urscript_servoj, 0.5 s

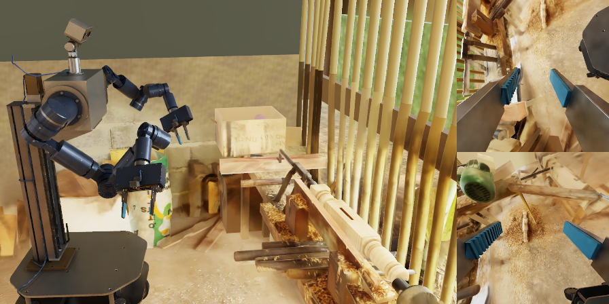R joints 134 -107 88 95 -78 -121 -117, 397 -609 267, -2 -75 -66, -97 18 -17, 88. L joints -122 -44 148 -129 -47 58 41, 502 236 228, 32 -59 -74, -85 16 -50, 43. Torso joints 552. Base. Head 0 30. Camera 627 -1832 914, 5 94 -34, 100 -5 0
servoj([2.3451, -1.8640, 1.5346, 1.6521, -1.3586, -2.1189, -2.0444]) # right
rq_move(12) # right
servoj([-2.1335, -0.7625, 2.5790, -2.2448, -0.8287, 1.0186, 0.7087]) # left
rq_move(137) # left
set_torso([0.552])
set_base([0.000, 0.000, 0.0000])
set_head([0.0001, 0.5239])

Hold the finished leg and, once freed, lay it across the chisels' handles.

rq_move(16) # right
rq_move(138) # left
set_base([0.024, -0.005, 0.0160])
